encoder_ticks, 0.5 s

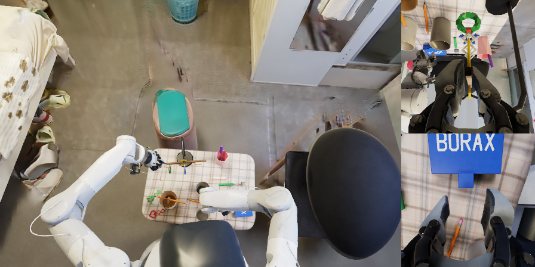R joints -20 -75 -33 -89 151 9 -84, 311 -146 70, 7 -47 -88, -99 -17 1, 44. L joints 33 -39 -19 -85 -149 50 40, 455 198 246, 8 -50 -87, 99 15 0, 8. Camera 77 6 1433, 42 2 -91, 7 -100 2
1824,1195,1669,1038,3767,2156,1090,44,2425,1609,1837,1078,355,2620,2507,8

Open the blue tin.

1829,1184,1620,1069,3777,2145,1148,45,2425,1609,1837,1078,355,2620,2507,0
